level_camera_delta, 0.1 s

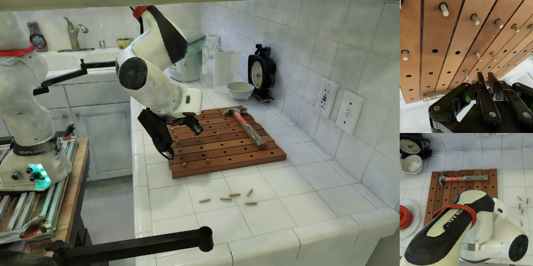R -6 414 724, 38 71 59, -57 -32 76, 15. Camera 500, 0 52 86, 100 0 0

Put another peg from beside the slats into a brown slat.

R492505501521539534499
